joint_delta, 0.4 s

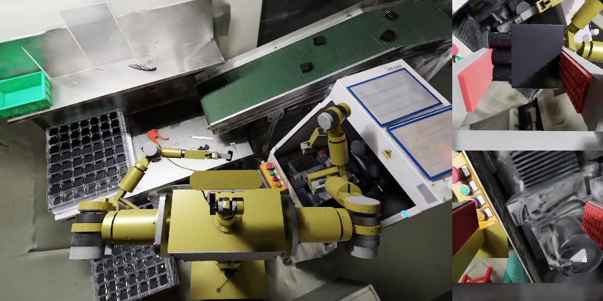R joints -57 84 -107 116 25 -143 -147, 416 -433 257, 2 1 -100, -1 -100 -1, 83. L joints -100 -82 123 -100 -88 60 10, 385 -7 290, -3 -99 -10, -50 -7 87, 53. Camera -146 -1 1341, 47 0 -88, -1 -100 -1

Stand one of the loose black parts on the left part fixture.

L539503482469459472479458
